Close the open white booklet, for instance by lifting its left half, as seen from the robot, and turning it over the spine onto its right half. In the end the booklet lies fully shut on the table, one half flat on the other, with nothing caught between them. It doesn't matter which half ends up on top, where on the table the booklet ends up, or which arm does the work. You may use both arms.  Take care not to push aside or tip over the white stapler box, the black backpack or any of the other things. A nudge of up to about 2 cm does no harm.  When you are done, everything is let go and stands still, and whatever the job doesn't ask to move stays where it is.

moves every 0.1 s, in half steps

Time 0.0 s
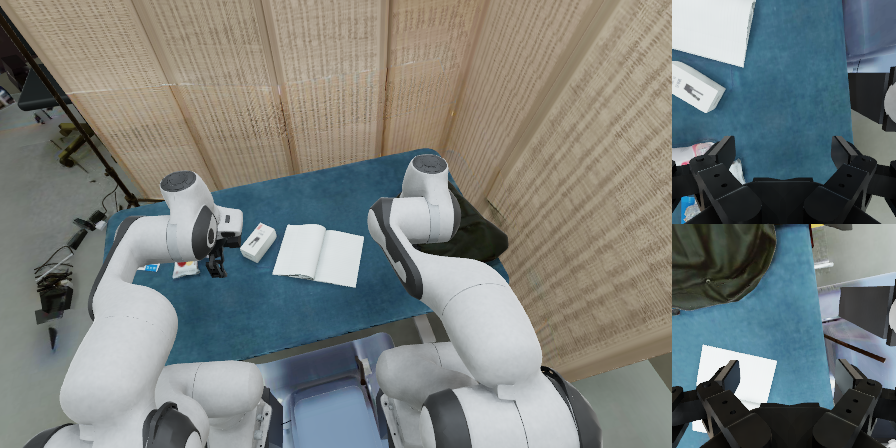C556 R543725375498600501506501400085e552639259 L420723366500600501508501400085e427639249

R488514513500502500460 L515512521501502498460
R478528529500504500460 L528524542499504498460
R463552546499506498460 L548544570499508496460
R459560555499508498460 L557552583499508496460
R456564557501508498460 L558556585500508494460
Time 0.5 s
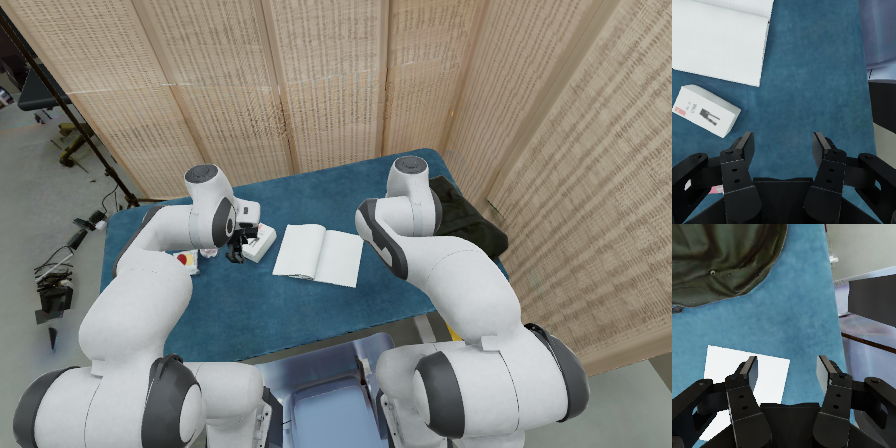C556 R536736385500600501502501400048e550635272 L430733380503600500503500400048e426634266

R459564554500508500460 L556556581498508493460
R463568548500508500460 L551558581498508493460
R463570548498508499466 L554562578500508494467
R466574545499510498475 L553566576500508494477
R468576543501510498485 L550570571500508494487
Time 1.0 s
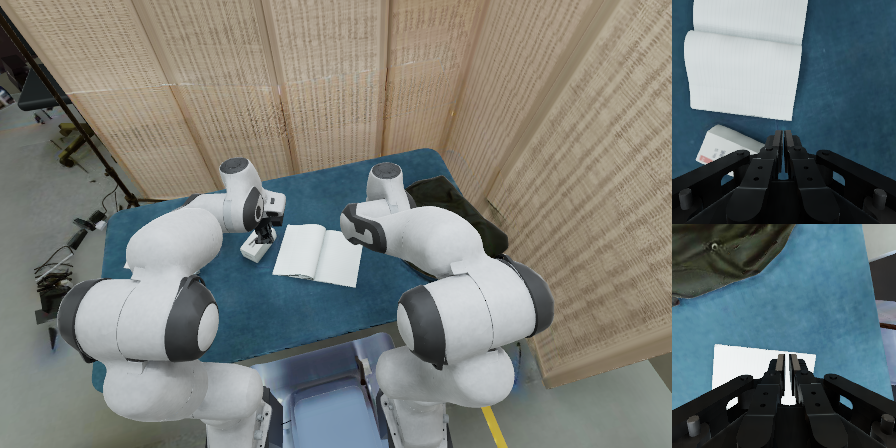C556 R526755397500600500494500400003e547632297 L443749400508600499495499400002e427633295

R475580539501508498494 L545576567500508494500
R479582534501508498500 L545582565500508494500
R482586530499508498500 L539590558500508494500
R483586527501508498500 L534594552500508494500
R489584520501508498499 L523594537500508494499
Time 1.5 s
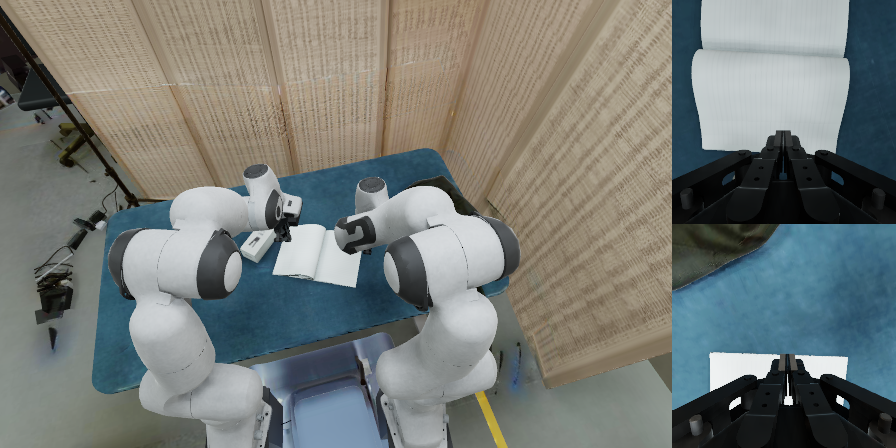C556 R521777404502600500486500401001e544636320 L453773414513599497487499401001e430641321

R492578514501506498499 L520592528500508494499
R496562507501504498499 L510574517500506494499
R498550506501504498499 L506560510499504496499
R501524504 L501526504
R501508504 L503506503
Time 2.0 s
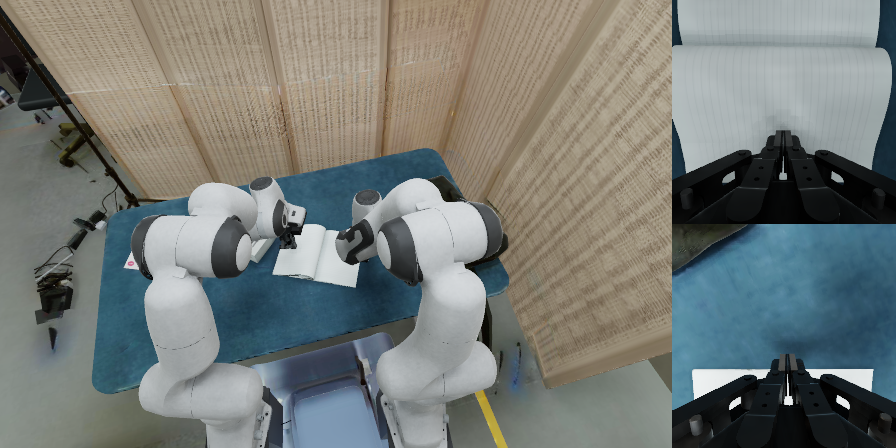C556 R520790405503600500483500401001e543642332 L455788417516599496483499401001e431649334

R501496504 L501494502
L501498498
hold
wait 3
R496512499 L501512498
R492524498 L502526494
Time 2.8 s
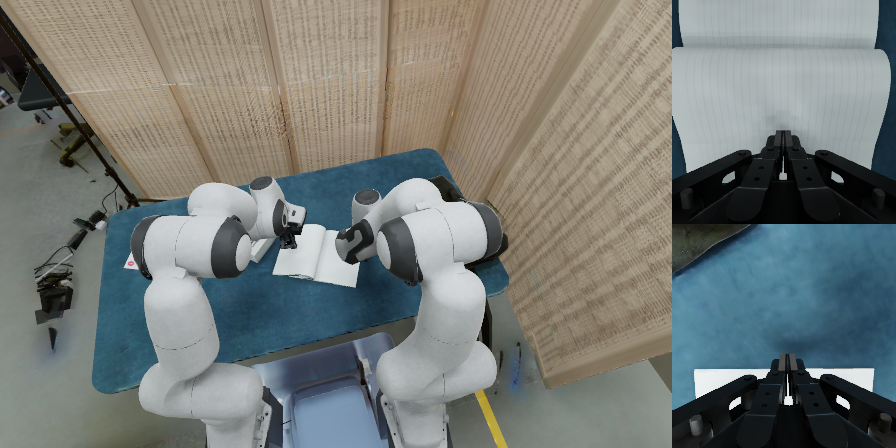C556 R520790405503600500483500401001e542642332 L455789416516599496483499401001e431649334

R492534500 L501534496
R497530503 L500530500
R500520506 L499518502
R499514504 L501512504
R497514503 L501512504
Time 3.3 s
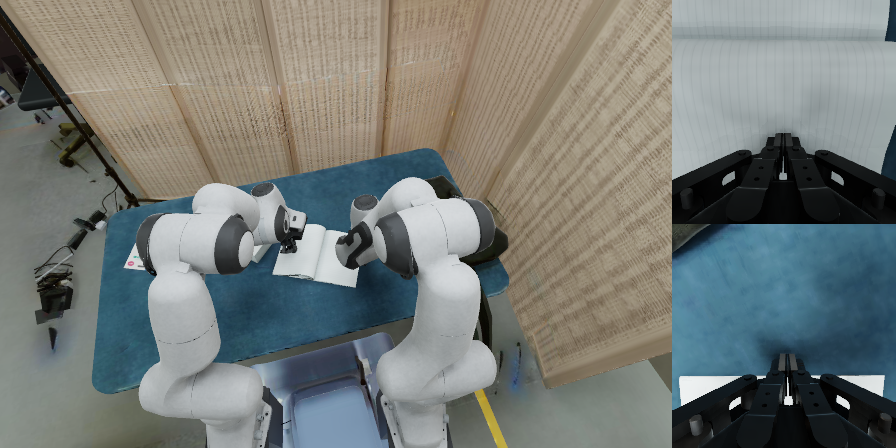C556 R519796404503600500483500401001e541645337 L455794416516599496483499401001e431652337

R497514503 L501512504
R499512504 L501512502
R499510504 L501510502
R499508502 L501508502
R499512502 L501510502
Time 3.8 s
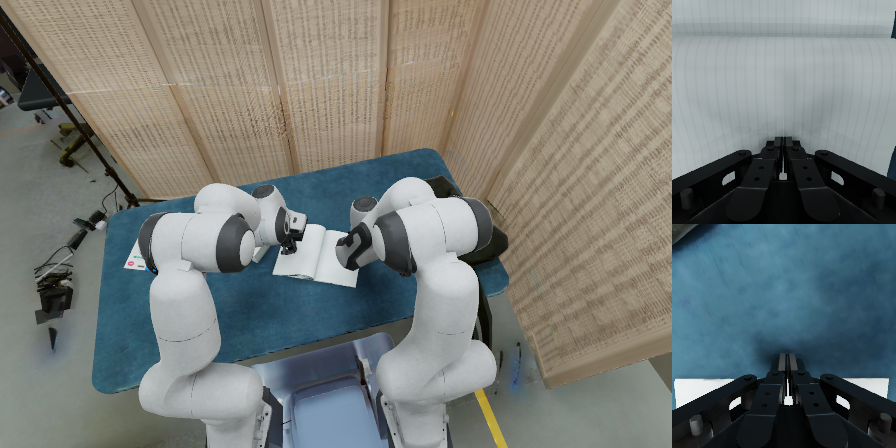C556 R519797405503600500483500401001e541645338 L455796416516599496483499401001e431653338

R499514502 L501512502
R499514504 L501510502
R499514504 L501510502
R499514504 L501510502
R499514504 L501510502
R499514504 L501510502
R499514504 L501510502
R499514504 L501510502
R499514504 L501510502
R499514504 L501510502
R499514504 L501510502
R499514504 L499510502
R499514504 L501510502
R499514504 L501510502
R499508502 L504508501
R498504499 L508508500
L513508499
L515508498
R498504499 L513508497
R498504499 L511508497
R498504501 L507508498
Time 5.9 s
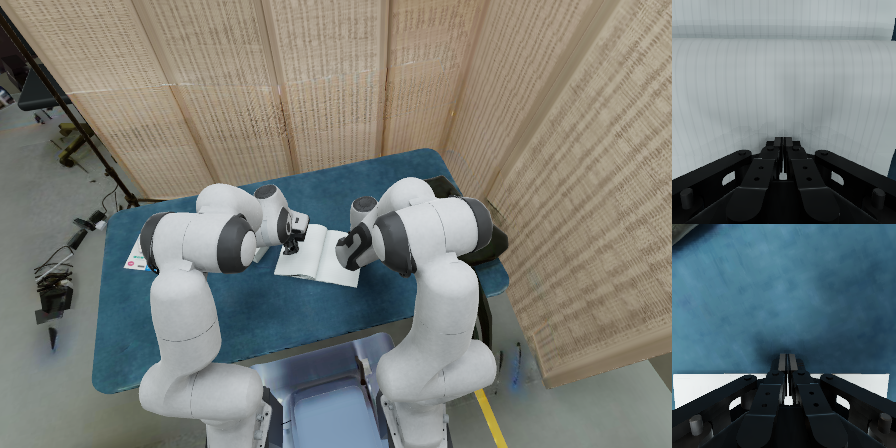C556 R519797405503600500483500401001e541645338 L457796416516599496483499401001e432653338

R496502501 L507508498
R494502500 L505508497
R494500500 L505508497
R494496500 L505508497
R494494500 L505508497
R493486502 L505508497
R491480502 L505508497
R489470501 L505508497
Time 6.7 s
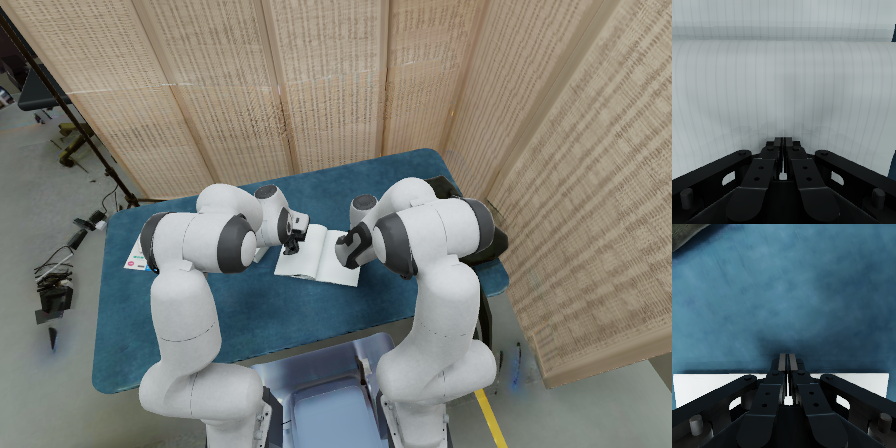C556 R519794405504600500483500402001e541644336 L457796416516599496483499401001e432653338

R489462501 L505508497
R485462502 L505508497
R485468502 L505508497
R485476502 L505508497
R487484503 L505508497
